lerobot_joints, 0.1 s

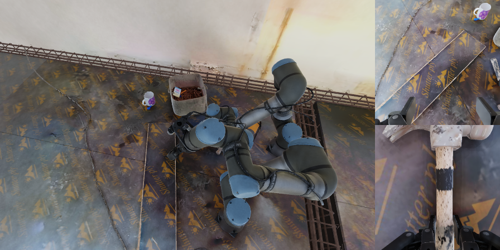R joints -45 -109 -121 -36 93 -140, 442 -24 19, -1 11 -99, -9 99 11, 29. L joints -45 -53 -100 -96 72 41, 352 346 496, 49 1 -87, -1 -100 -2, 88. Camera 52 618 1235, 38 -43 -82, -75 -66 0
{"right_j1.pos": -44.7, "right_j2.pos": -108.9, "right_j3.pos": -120.8, "right_j4.pos": -35.9, "right_j5.pos": 93.4, "right_j6.pos": -139.8, "right_grip.pos": 33, "left_j1.pos": -45.2, "left_j2.pos": -52.8, "left_j3.pos": -99.5, "left_j4.pos": -95.7, "left_j5.pos": 71.8, "left_j6.pos": 41.5, "left_grip.pos": 100}

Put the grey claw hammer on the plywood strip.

{"right_j1.pos": -44.7, "right_j2.pos": -107.7, "right_j3.pos": -120.4, "right_j4.pos": -37.4, "right_j5.pos": 93.4, "right_j6.pos": -139.8, "right_grip.pos": 0, "left_j1.pos": -45.2, "left_j2.pos": -52.8, "left_j3.pos": -99.5, "left_j4.pos": -95.7, "left_j5.pos": 71.8, "left_j6.pos": 41.5, "left_grip.pos": 100}
